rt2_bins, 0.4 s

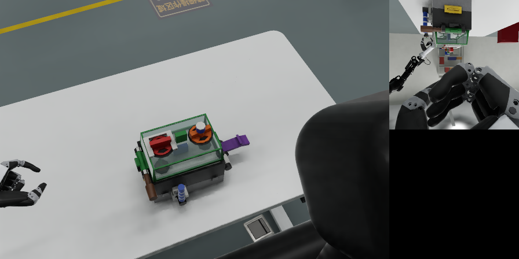R 322 -438 51, -11 65 -75, 99 16 -1, 56, tips -69 105 189, -74 180 204, -73 119 151, -92 124 140, -112 129 130. L 439 322 244, 14 -95 -27, 99 15 0, 32, tips 49 112 185, 52 180 196, 53 126 143, 74 131 135, 94 134 126. Camera -26 173 968, 51 -22 -83, -39 -92 0

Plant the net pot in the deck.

0 127 135 120 128 128 128 87 128 128 128 128 128 128 128 128 128 128 128 128 128 128 128 128 128 128 128 128 128 156 128 128 128 128 128 128 128 128 128 128 128 128 128 128 128
